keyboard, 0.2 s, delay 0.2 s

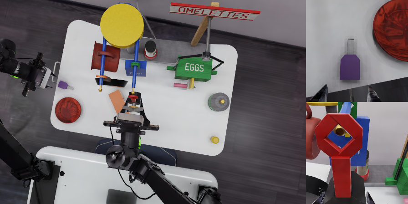R -63 772 38, 9 20 98, 100 1 -9, 38. L -406 951 132, 60 77 -23, -36 -1 -93, 43. Camera 999, 0 100 5, 100 0 0

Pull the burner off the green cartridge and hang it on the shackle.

R> r1 w5 x38 L> x1
